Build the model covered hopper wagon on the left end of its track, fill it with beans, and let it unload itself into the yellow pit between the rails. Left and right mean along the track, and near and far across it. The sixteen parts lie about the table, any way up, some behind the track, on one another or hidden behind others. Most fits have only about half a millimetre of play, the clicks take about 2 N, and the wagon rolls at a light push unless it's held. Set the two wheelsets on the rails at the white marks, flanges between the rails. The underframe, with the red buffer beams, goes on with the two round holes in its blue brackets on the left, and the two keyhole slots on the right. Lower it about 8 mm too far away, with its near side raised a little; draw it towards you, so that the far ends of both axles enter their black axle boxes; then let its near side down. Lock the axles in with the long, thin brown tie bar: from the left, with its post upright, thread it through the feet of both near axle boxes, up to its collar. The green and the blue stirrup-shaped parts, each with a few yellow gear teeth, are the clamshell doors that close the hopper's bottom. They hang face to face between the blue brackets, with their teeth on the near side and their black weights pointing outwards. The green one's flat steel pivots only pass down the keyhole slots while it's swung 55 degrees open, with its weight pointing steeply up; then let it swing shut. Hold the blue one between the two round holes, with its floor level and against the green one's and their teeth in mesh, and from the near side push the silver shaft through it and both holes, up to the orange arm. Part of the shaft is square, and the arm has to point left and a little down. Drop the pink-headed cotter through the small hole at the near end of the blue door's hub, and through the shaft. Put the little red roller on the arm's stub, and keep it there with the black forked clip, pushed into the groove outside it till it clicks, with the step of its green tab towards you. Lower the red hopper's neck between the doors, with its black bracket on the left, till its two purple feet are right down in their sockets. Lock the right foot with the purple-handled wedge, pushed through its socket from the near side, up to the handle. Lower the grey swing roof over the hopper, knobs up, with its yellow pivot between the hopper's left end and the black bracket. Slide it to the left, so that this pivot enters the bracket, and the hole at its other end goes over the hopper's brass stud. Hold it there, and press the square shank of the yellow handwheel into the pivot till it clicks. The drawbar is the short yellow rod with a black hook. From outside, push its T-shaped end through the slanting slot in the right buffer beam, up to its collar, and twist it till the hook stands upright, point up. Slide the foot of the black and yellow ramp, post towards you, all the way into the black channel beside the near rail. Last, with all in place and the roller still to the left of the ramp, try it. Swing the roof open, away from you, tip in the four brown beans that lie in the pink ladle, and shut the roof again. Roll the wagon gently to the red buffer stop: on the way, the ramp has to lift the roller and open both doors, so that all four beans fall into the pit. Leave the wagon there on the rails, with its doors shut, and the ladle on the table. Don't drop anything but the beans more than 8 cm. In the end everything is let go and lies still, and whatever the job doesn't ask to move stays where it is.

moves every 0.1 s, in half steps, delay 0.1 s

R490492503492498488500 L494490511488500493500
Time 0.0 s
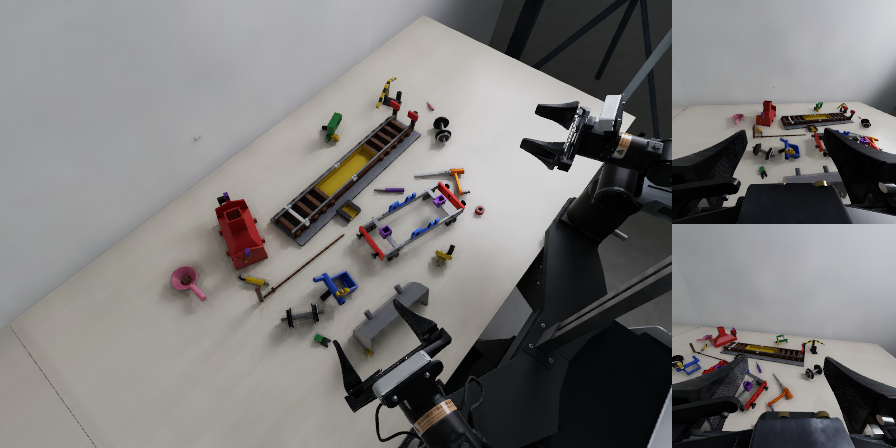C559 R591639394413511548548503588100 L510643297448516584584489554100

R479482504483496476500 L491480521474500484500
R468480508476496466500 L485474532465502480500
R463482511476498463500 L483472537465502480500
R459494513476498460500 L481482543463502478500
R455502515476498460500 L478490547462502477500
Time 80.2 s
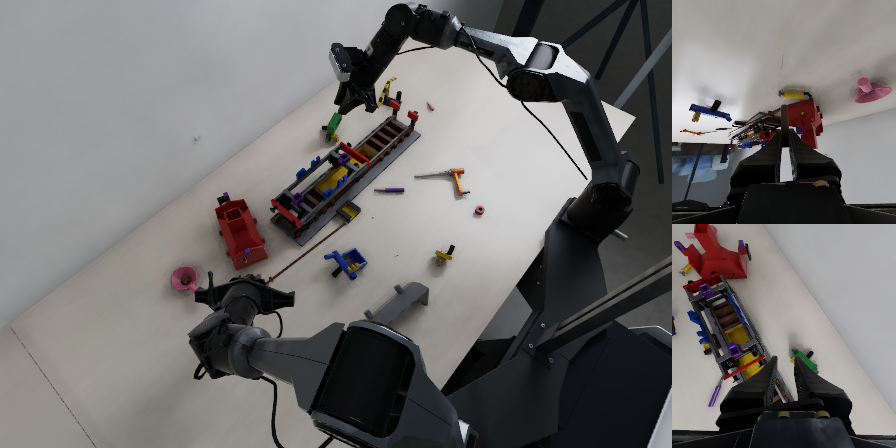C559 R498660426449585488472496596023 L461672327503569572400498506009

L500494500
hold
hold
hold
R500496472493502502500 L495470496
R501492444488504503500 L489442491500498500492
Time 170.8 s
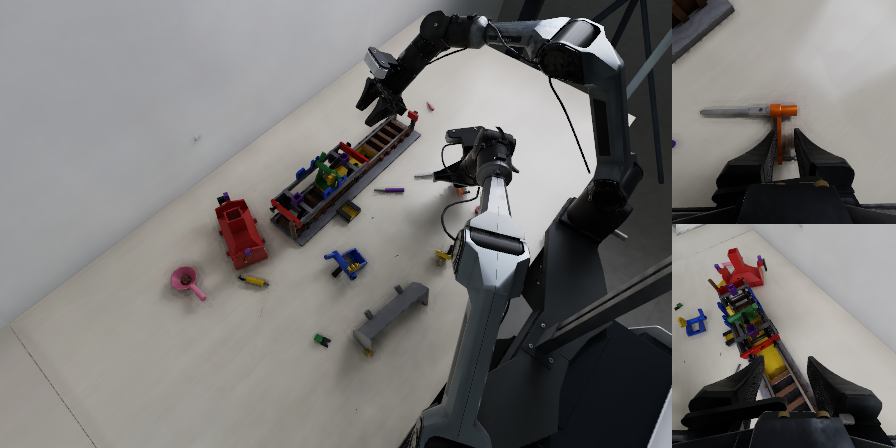C559 R512666426438572471471514595056 L573692399503594535599494508024

L487502497
L487502497
L487502497
L491502498
L495502496
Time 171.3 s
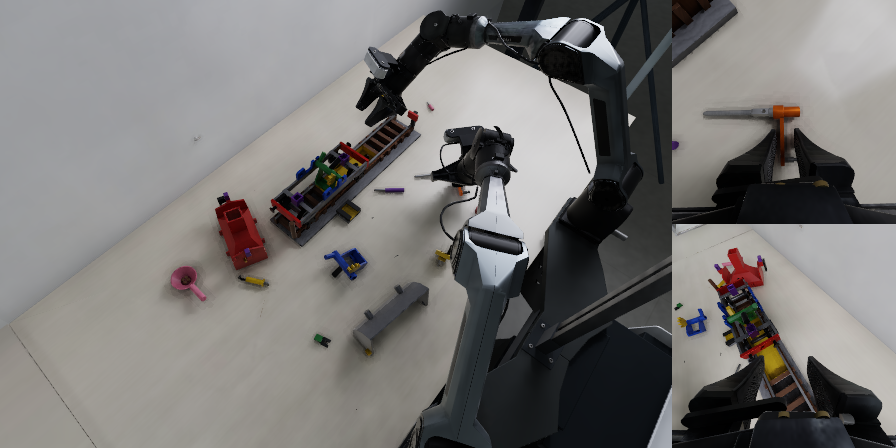C559 R512666426438572471471514595057 L572692400503594534599494509024

hold
hold
hold
hold
hold
L500498500500502500477
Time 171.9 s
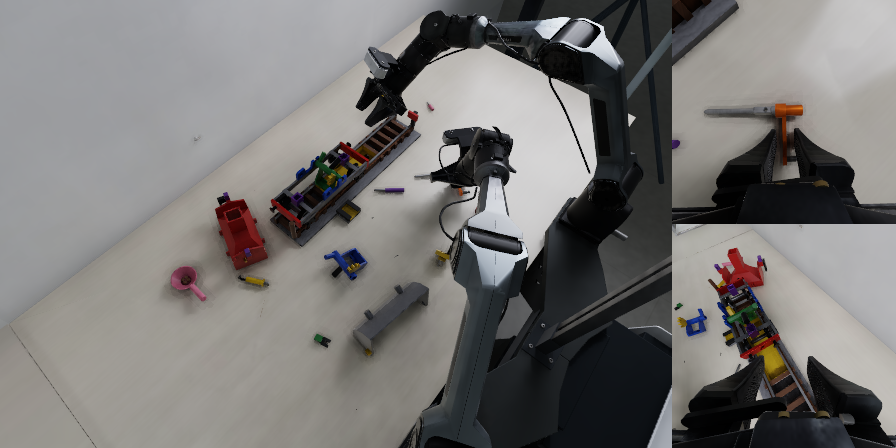C559 R512666426438572471471514595057 L572693399502594534599494509024

L502498501500500500477
L502498501500500500490
hold
hold
L500498503
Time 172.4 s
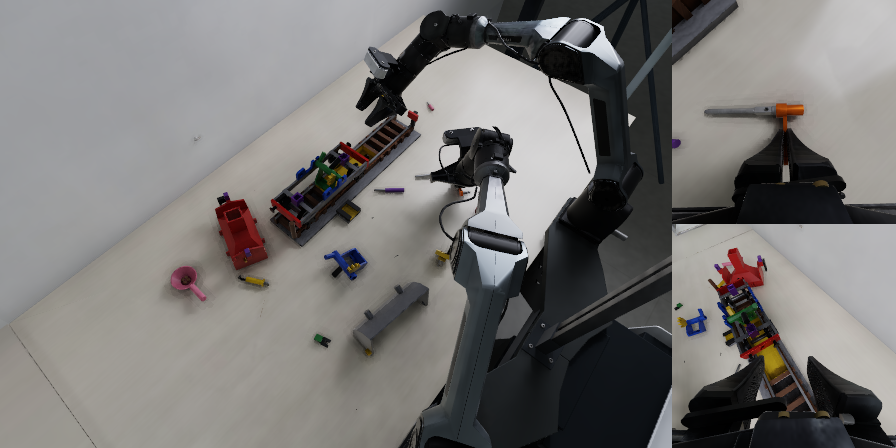C559 R512666426438572471471514595057 L572693399502594533600495508005

L502486501
L500478500
L499458489
L495442478
L492428468
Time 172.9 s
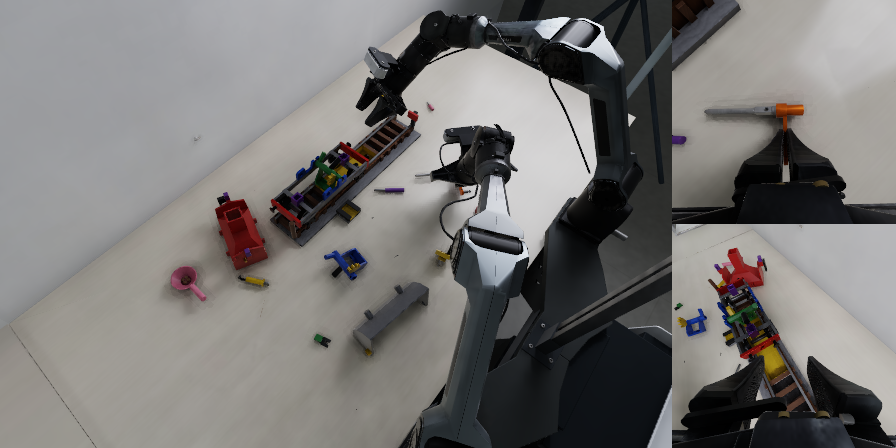C559 R512666426438572471471514595057 L571689397502595532600495508005

L492422465
L493446479
L498470493
L498488499
L498496499
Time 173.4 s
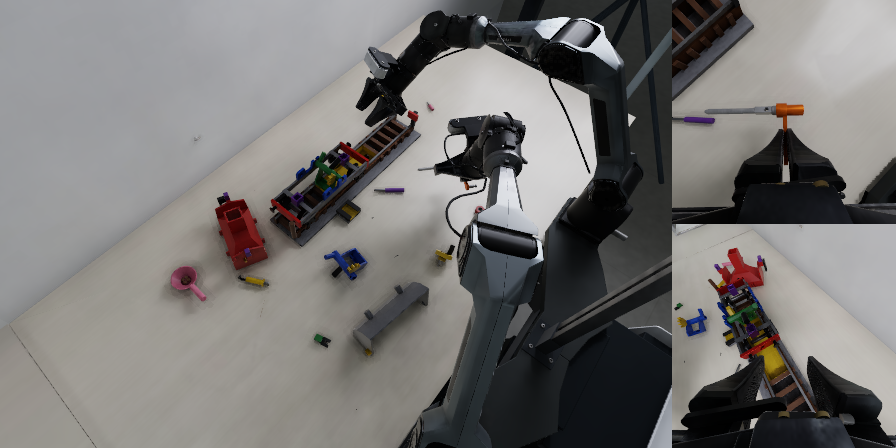C559 R512666426438572471471514595057 L571680393502595532600495508005

L499496502
L499492504
L499492504
L500494503
hold
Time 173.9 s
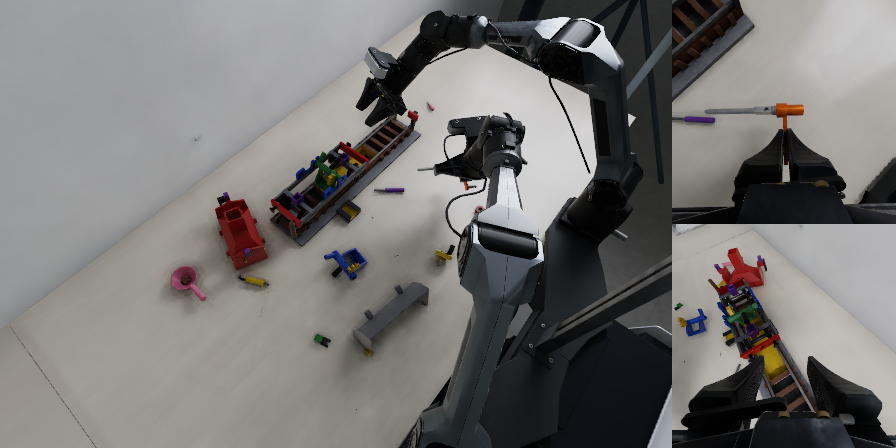C559 R512666426438572471471514595057 L570679393502594533599495509005

hold
hold
L478470485509508505496
L456440472515516510496
L439412464523522516496
L429394467528524520496
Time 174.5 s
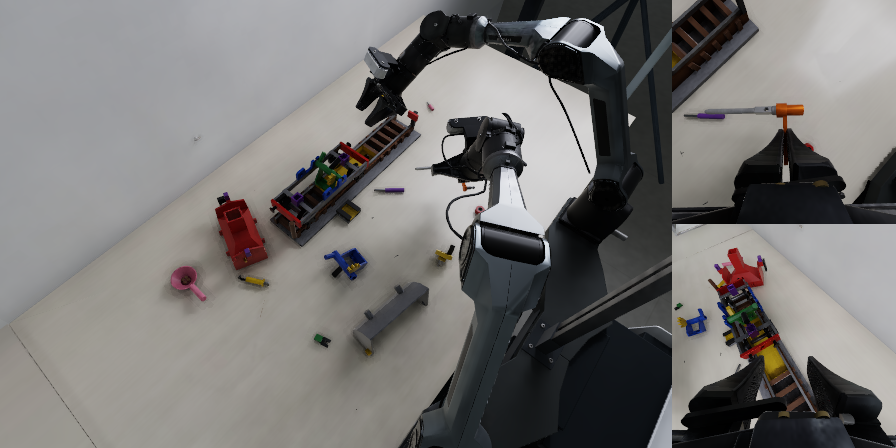C559 R512666426438572471471514595057 L565672389502592538600497502005

L429392464529526521496
L430394462527526521496
L430398459527526521496
L430398459525526520496
L431398458525526520496
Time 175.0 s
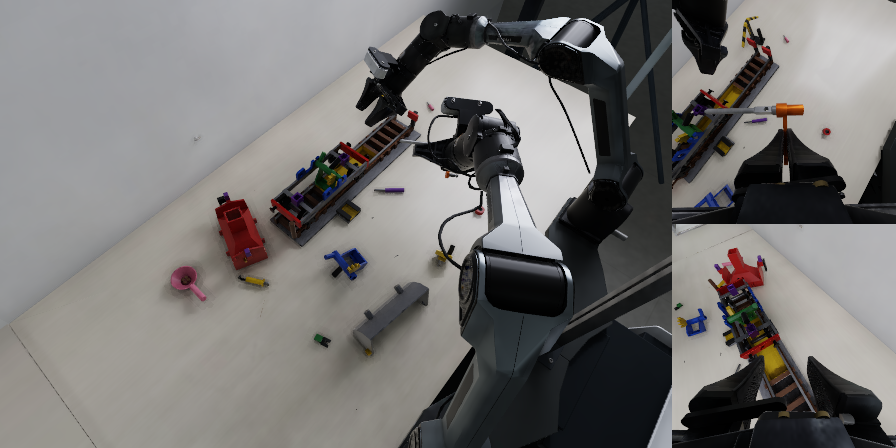C559 R512666426438572471471514595057 L551649380499583555598511485005

L433398459525526520496
L436398459526526518496
L438400458526526518496
L440402460525526517496
L443404459522524517496
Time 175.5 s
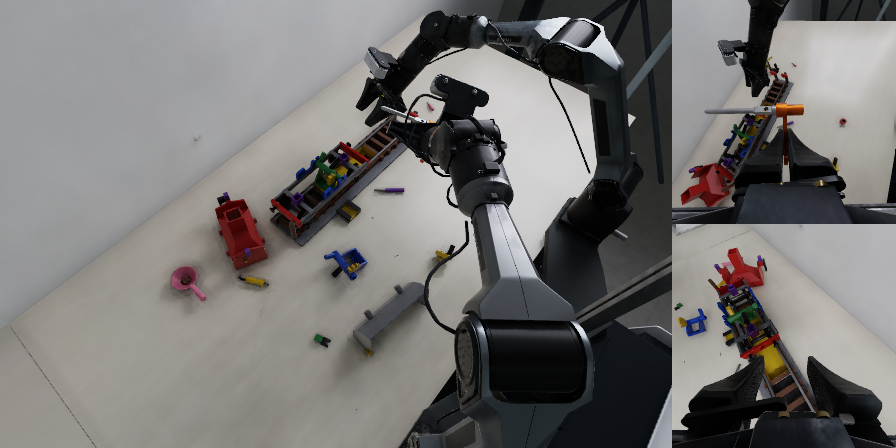C559 R512666426438572471471514595057 L536627372501572570592527472005

L444408461520524516496
L448412459520524516496
L470444473512518510496
L492470488506512505496
L504490498
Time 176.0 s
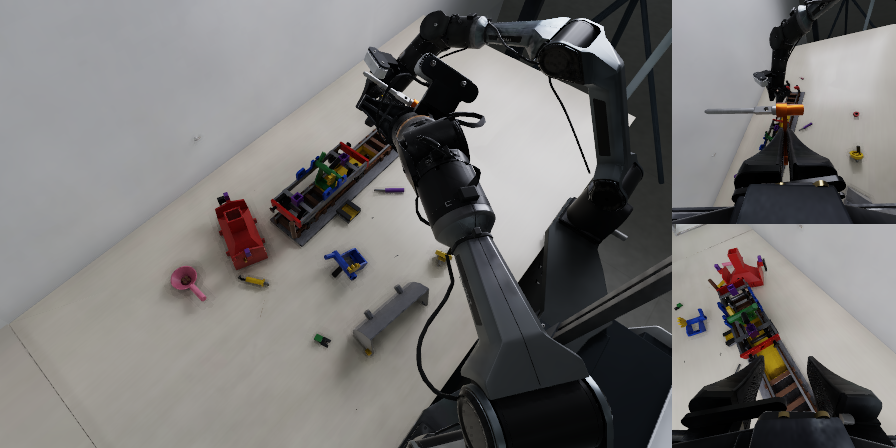C559 R512666426438572471471514595057 L525612365503562578585540465005

L507500501
L507498501
L506498502
L506498502
hold
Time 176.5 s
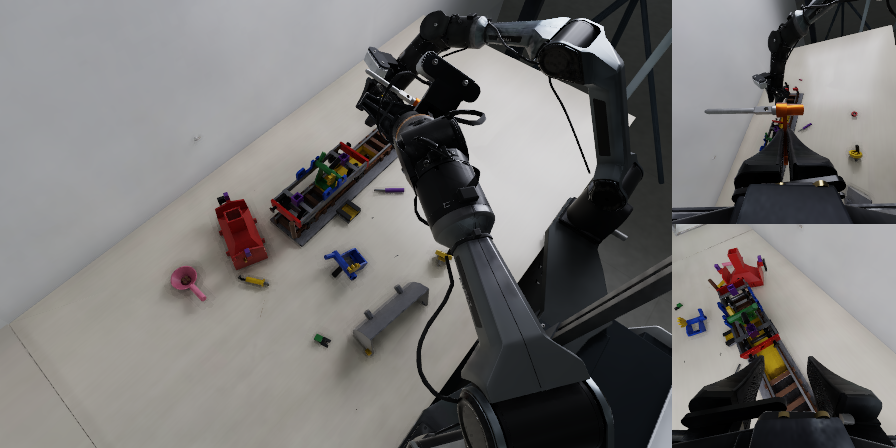C559 R512666426438572471471514595057 L526611365505562578584539463005

hold
L502504501
L500504503
L500504503
hold
L500504500
L500504500
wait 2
R498484503506514499493
R496468505510530500493
R498454506511542499500
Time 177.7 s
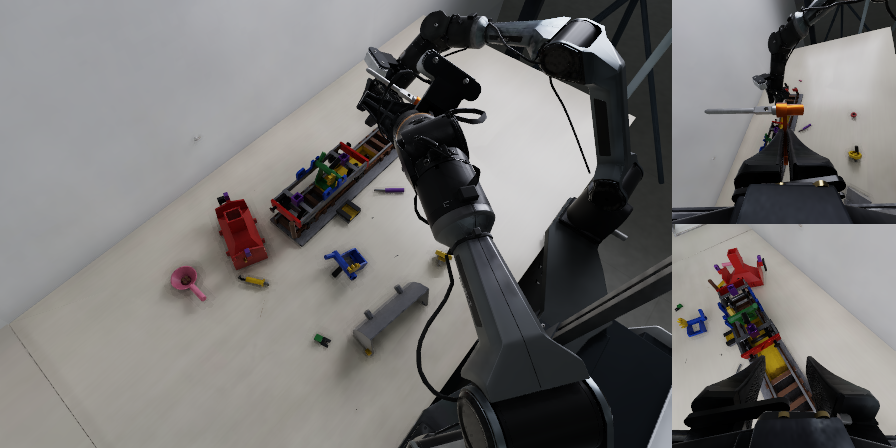C559 R512665426437573472474514596052 L526611365505562578584539463005

R499446507512548502500
R502444507507550503500
R505444507508550506500
R507440503507548511500
R507434501506548515500
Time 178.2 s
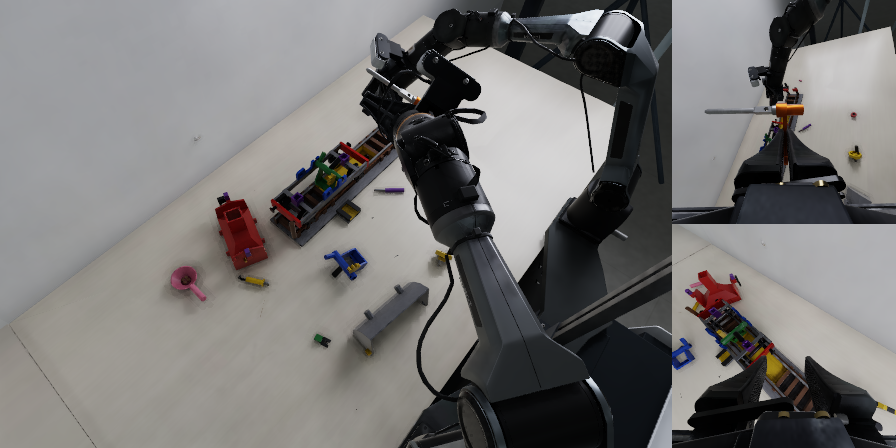C559 R513654426432573500508508599050 L526611365505562578584539463005

R511430496505546522500
R511426493504544527500
R513422487502540532500
R512418484500536536500
R516424480497532539500
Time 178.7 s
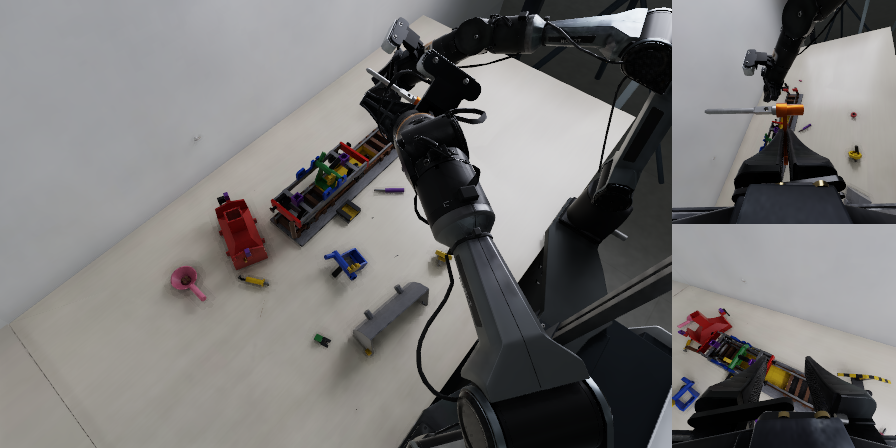C559 R515641423425562521535511593050 L526611365505562578584539463005

R519430477494530539500
R522432469493524541500
R524432463489520542500
R525428456489514545500
R526424449487510548500
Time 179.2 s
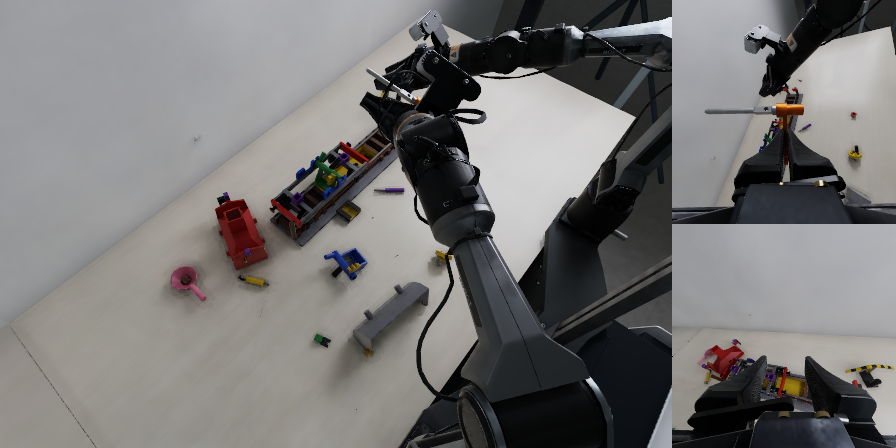C559 R520629415416544531545527585050 L526611365505562578584539463005

R525426446487506548500
R518442461490500538500
R519442454490494538500
R524440438486490540500
R532432421484486546500
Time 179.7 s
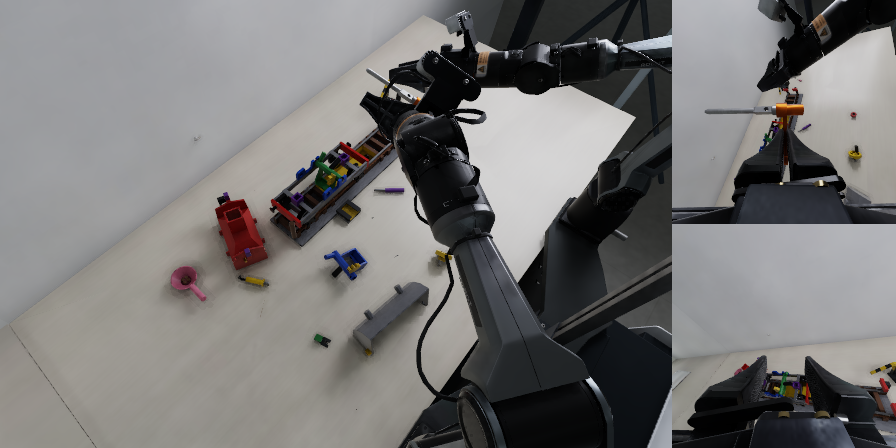C559 R525619407408526530539545580050 L526611365505562578584539463005

R536438416479482545500
R538446418479480542500
R526464442486484530500
R529472441484482526500
R535476433482480526500
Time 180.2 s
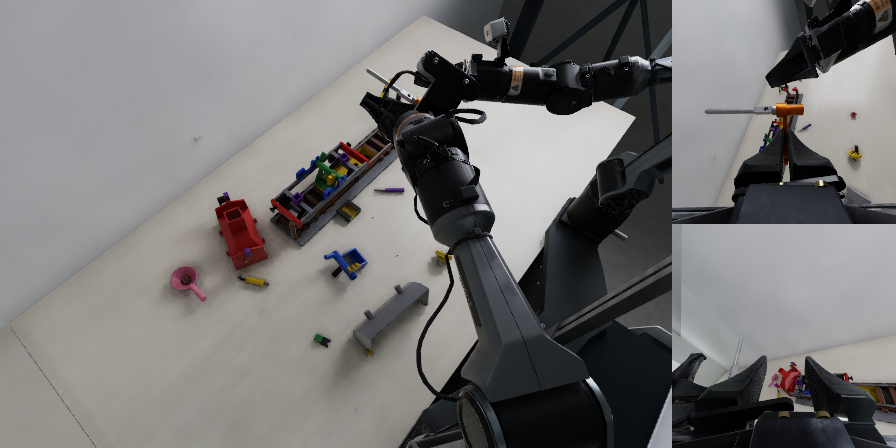C559 R532610392402505518517565574050 L526611365505562578584539463005

R529480444484482523500
R531482443485480522500
R532484444485480519500
R533486442485478519500
R530492447486480514500
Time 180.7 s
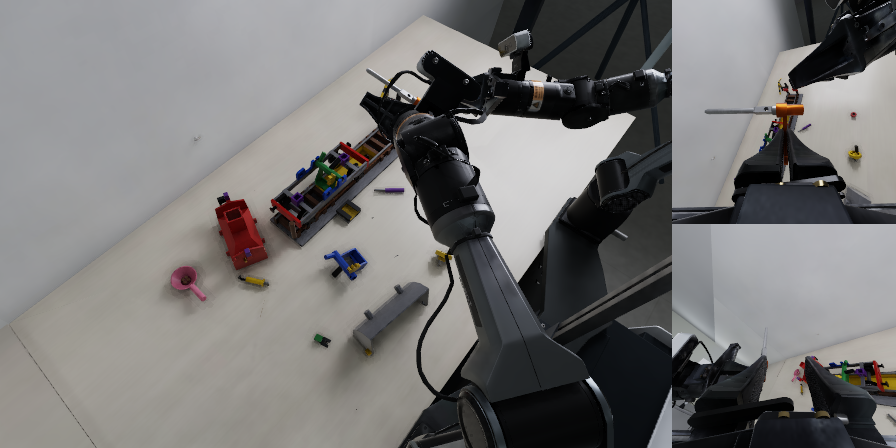C559 R538609381400495506500576565050 L526611365505562578584539463005

R525496456488482511500
R520498465491486508500
R517498470494488508500
R516496474495490509500
R514496476497490507500
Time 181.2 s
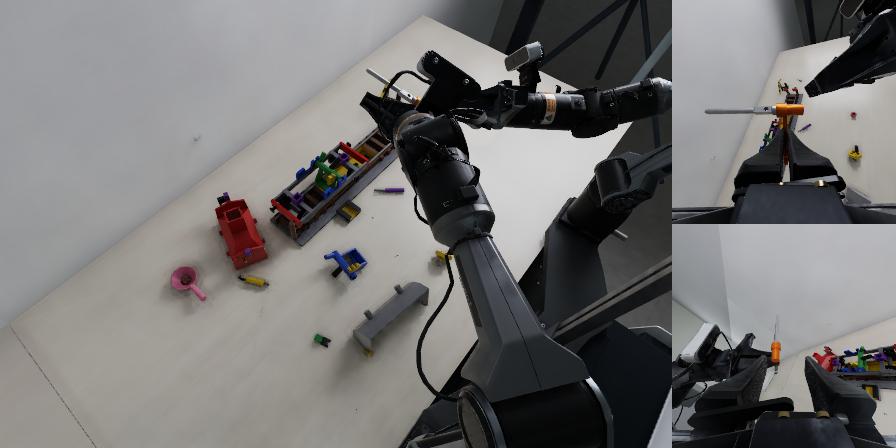C559 R541610376400492499493581559050 L526611365505562578584539463005

R514496476497490507500
R514496476497490507500
R512494479497492507500
R510492485498494506500
R507490488501496506500
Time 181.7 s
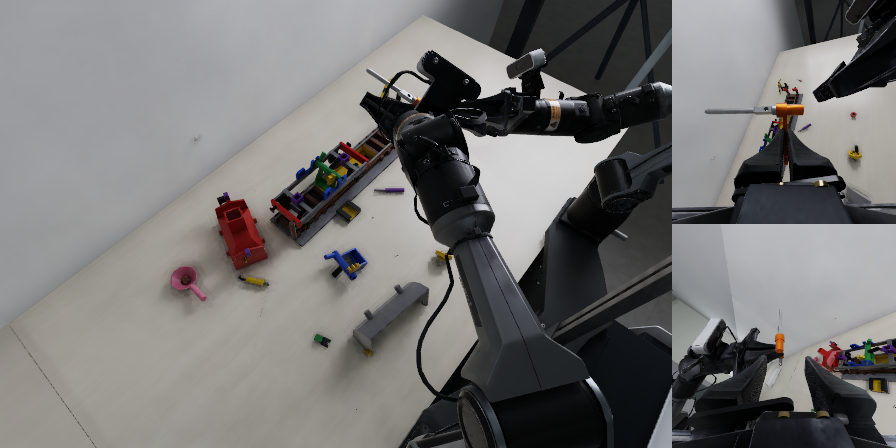C559 R543611373401491495490583555050 L526611365505562578584539463005

R506490492501496506500
R506492492502496504500
R505494494
R505494494
R504494495
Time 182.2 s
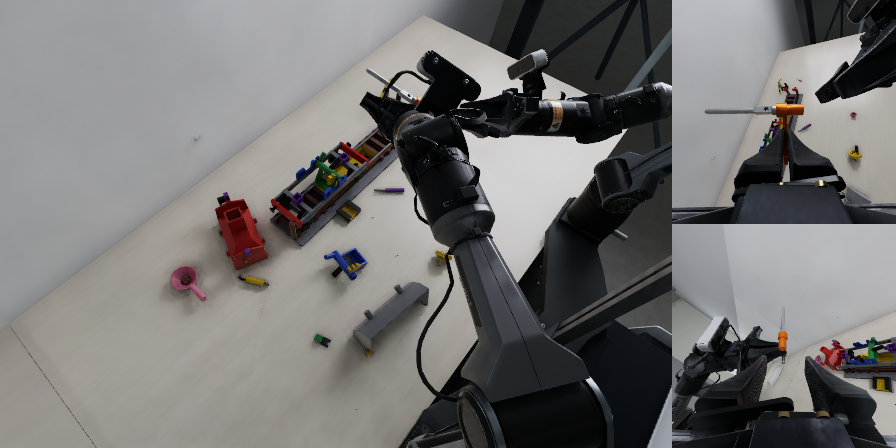C559 R544611372401490494488583555050 L526611365505562578584539463005

R501494498
hold
hold
hold
hold
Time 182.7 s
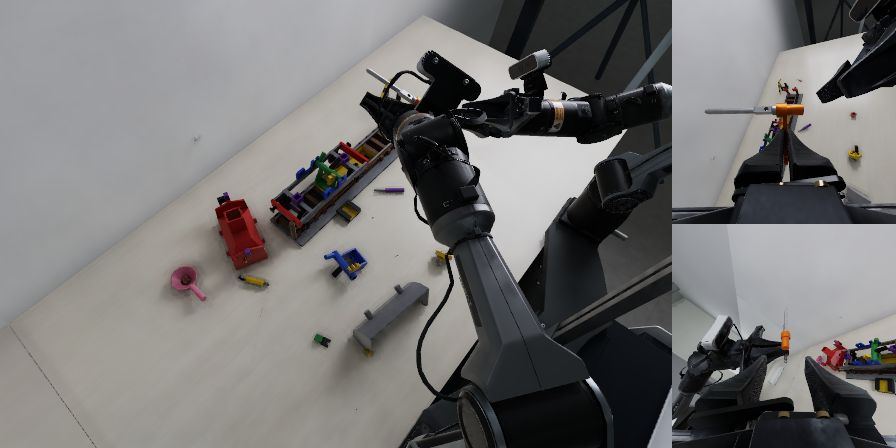C559 R544610371401489493487582555050 L526611365505562578584539463005

R486496502502502501477
R472494503503504500477
R460490502506506499488
R456490501506506499500
R466494501504504498500
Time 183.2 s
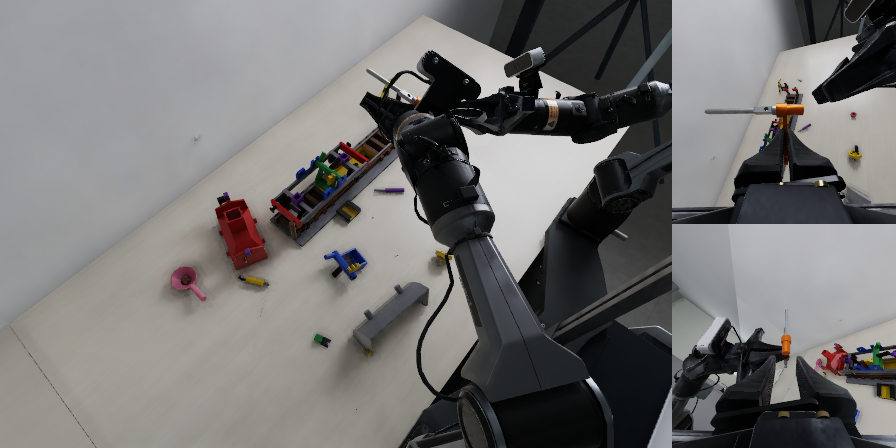C559 R540608372401487495487581558028 L526611365505562578584539463005

R469500501
R472502500
R471504498
R473504499
R473504499
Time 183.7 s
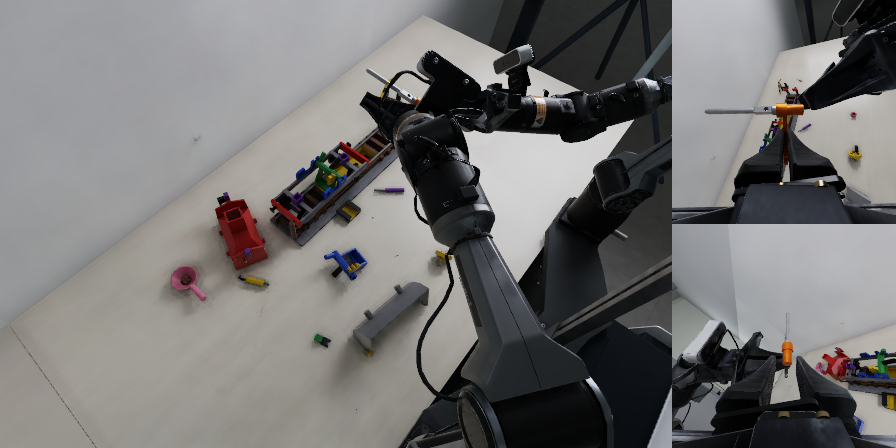C559 R535608372401488495488580558028 L526611365505562578584539463005

R474502497
R477502497
R484502498
R488504498
R491504498
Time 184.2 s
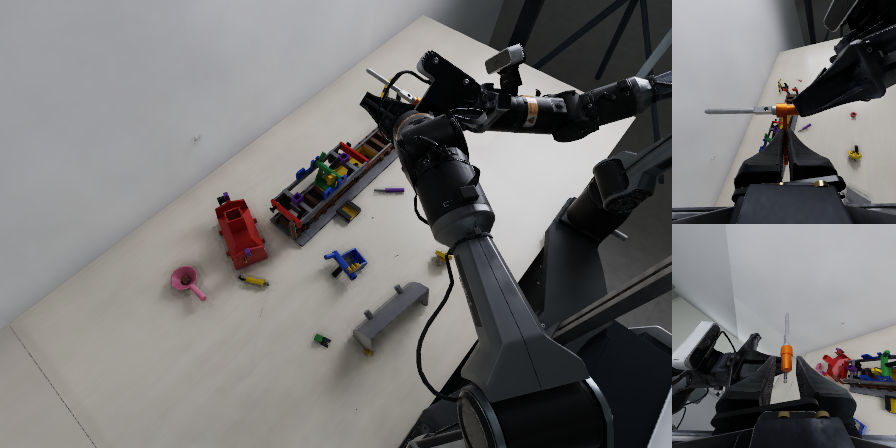C559 R533608372401488496488580558028 L526611365505562578584539463005

R491504498
R491502498
R491502498
R493502499
R496504499
R497504500
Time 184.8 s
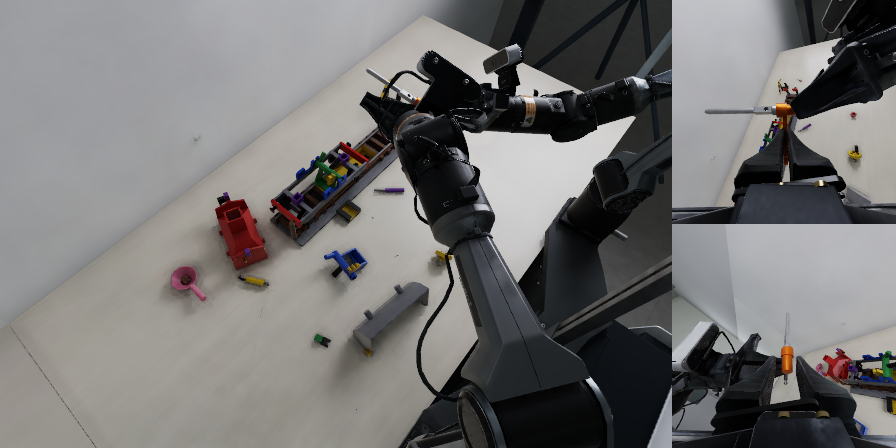C559 R532608372401488496488580559028 L526611365505562578584539463005

hold
hold
hold
hold
R500500500500500500473
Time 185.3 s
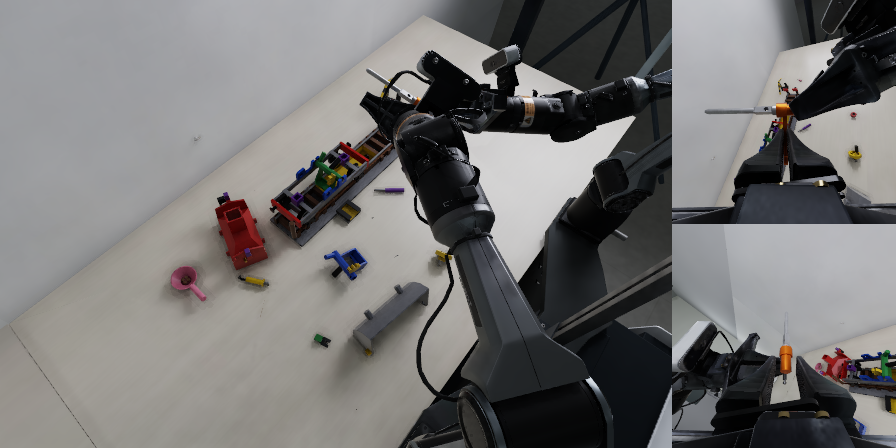C559 R532608372401489496489580559028 L526611365505562578584539463005

R500500500500500500473
R500500500500500500487
R500500500500500500487
R500500500500500500487
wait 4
L500500500500500500514
L500500500500500500514
L499500502500500500511
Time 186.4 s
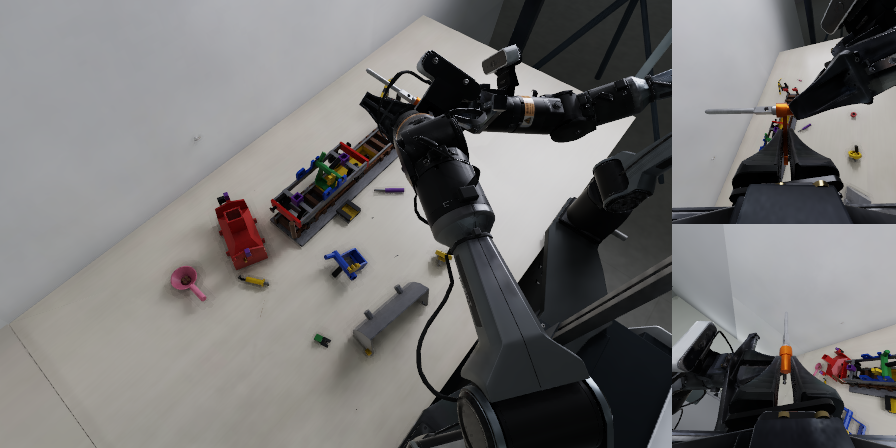C559 R531608372401490496489580559013 L526611365505562578584539463017

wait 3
L499492492
L499486482
L498472460
L495454442
L495460452
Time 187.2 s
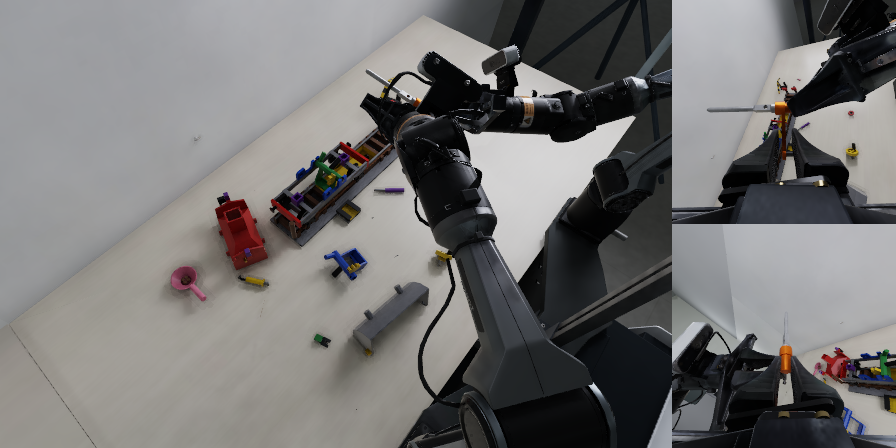C559 R531608372401490496489580559014 L526610362506563577584539462017

L498474470
L499486489
L498490493
L498488493
L498488493
L499490494
